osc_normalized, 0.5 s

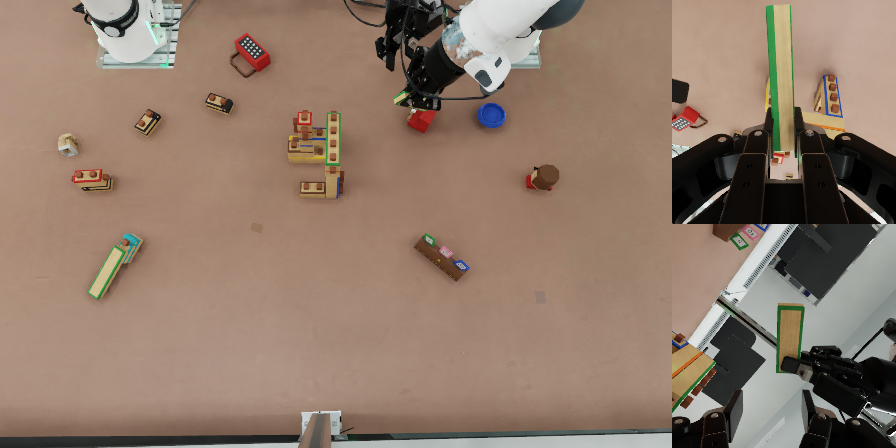R 247 174 254, 99 -11 6, 2 62 78, 52. L 356 178 273, -6 -38 -92, 99 10 -11, 16. Camera 885 16 1050, -32 2 -95, 1 100 2

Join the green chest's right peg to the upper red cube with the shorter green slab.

[0.091, 0.002, 0.011, -0.012, -0.011, 0.007, -0.17, -0.040, -0.081, 0.011, -0.032, -0.001, -0.001, 1.00]
